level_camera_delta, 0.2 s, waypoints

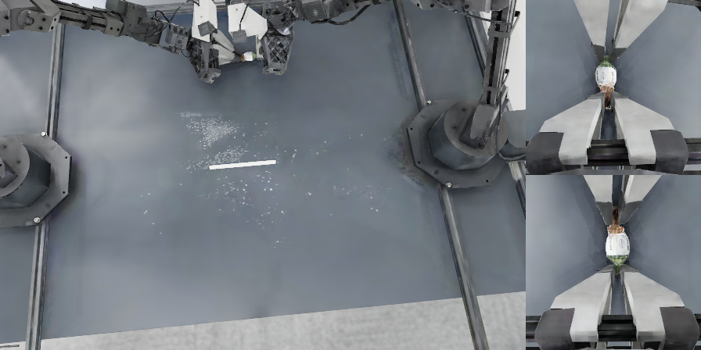R -8 807 548, -39 92 11, -8 -15 99, 5. L -71 810 542, 82 56 7, 9 0 -100, 6. Camera 828, -1 96 29, 100 1 0

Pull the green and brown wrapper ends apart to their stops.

R505490502518498503495 L493488505502500500494
